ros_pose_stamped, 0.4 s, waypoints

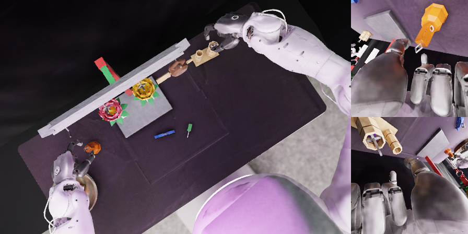R 581 -289 145, 5 42 -90, -98 20 4, 31, tips -52 -74 196, -49 -114 197, -27 -77 97, -7 -80 91, 11 -88 81. L 536 324 101, 17 -47 -87, 94 35 0, 41, tips -52 70 195, -50 120 195, -27 77 97, -6 80 92, 12 87 83. Camera 379 24 1045, 6 -5 -100, -58 -81 0
right_pose: {position: {x: 0.5810, y: -0.2888, z: 0.1449}, orientation: {x: -0.613, y: 0.760, z: 0.151, w: 0.157}}
right_gripper: {position: 0.0311}
right_thumb: {thumb_x: -0.0518, thumb_y: -0.0735, thumb_z: 0.1962}
right_index: {index_x: -0.0485, index_y: -0.1144, index_z: 0.1966}
right_middle: {middle_x: -0.0270, middle_y: -0.0772, middle_z: 0.0966}
right_ring: {ring_x: -0.0067, ring_y: -0.0799, ring_z: 0.0908}
right_little: {little_x: 0.0111, little_y: -0.0878, little_z: 0.0809}
left_pose: {position: {x: 0.5357, y: 0.3236, z: 0.1010}, orientation: {x: 0.551, y: 0.794, z: -0.148, w: 0.209}}
left_gripper: {position: 0.0409}
left_thumb: {thumb_x: -0.0516, thumb_y: 0.0700, thumb_z: 0.1951}
left_index: {index_x: -0.0501, index_y: 0.1196, index_z: 0.1953}
left_middle: {middle_x: -0.0272, middle_y: 0.0771, middle_z: 0.0971}
left_ring: {ring_x: -0.0064, ring_y: 0.0803, ring_z: 0.0923}
left_little: {little_x: 0.0120, little_y: 0.0874, little_z: 0.0832}

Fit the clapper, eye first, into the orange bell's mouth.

right_pose: {position: {x: 0.5849, y: -0.2955, z: 0.1388}, orientation: {x: -0.645, y: 0.745, z: 0.113, w: 0.131}}
right_gripper: {position: 0.0309}
right_thumb: {thumb_x: -0.0519, thumb_y: -0.0735, thumb_z: 0.1962}
right_index: {index_x: -0.0486, index_y: -0.1145, index_z: 0.1967}
right_middle: {middle_x: -0.0271, middle_y: -0.0773, middle_z: 0.0965}
right_ring: {ring_x: -0.0066, ring_y: -0.0798, ring_z: 0.0909}
left_gripper: {position: 0.0442}
left_thumb: {thumb_x: -0.0515, thumb_y: 0.0703, thumb_z: 0.1950}
left_index: {index_x: -0.0499, index_y: 0.1191, index_z: 0.1952}
left_ring: {ring_x: -0.0065, ring_y: 0.0803, ring_z: 0.0922}
